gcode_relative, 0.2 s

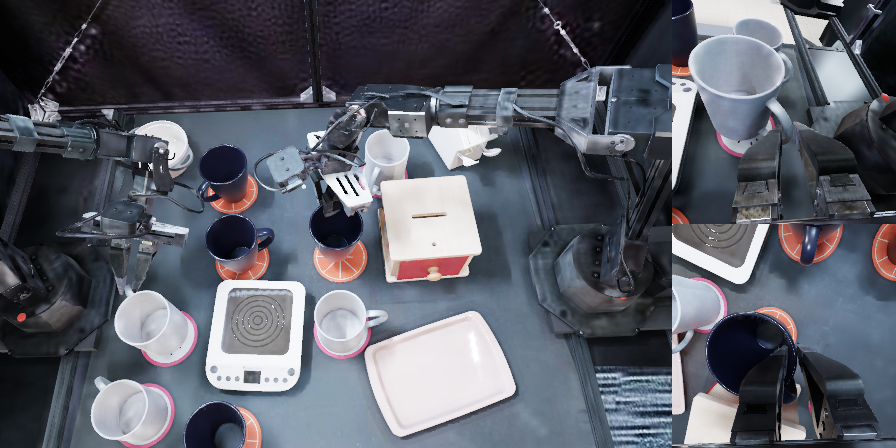R 104 -10 125, -18 28 -94, 92 38 -7, 7. L -18 303 112, -84 23 -49, 11 96 25, 7. Camera -285 -27 839, 45 0 -89, -3 -100 -2

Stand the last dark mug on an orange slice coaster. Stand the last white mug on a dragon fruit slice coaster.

T1 G91 G1 X0.2 Y-0.1 Z-5.7 A0.0 B0.0 C0.0 S0.0
T2 G91 G1 X2.6 Y3.9 Z-2.7 A-0.2 B0.1 C-0.6 S0.0
